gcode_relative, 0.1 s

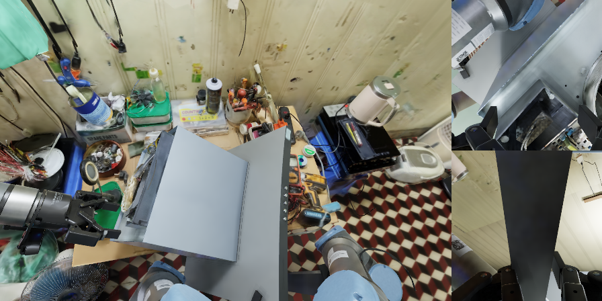R 48 21 321, 77 -54 35, 28 78 56, 38. L 275 346 381, -16 -80 -59, 83 21 -51, 87. Camera 122 165 979, 46 -16 -87, -17 -98 9

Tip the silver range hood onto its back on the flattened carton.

T1 G91 G1 X0.0 Y0.0 Z0.0 A0.0 B0.0 C0.0 S0.0
T2 G91 G1 X-0.2 Y-0.7 Z0.6
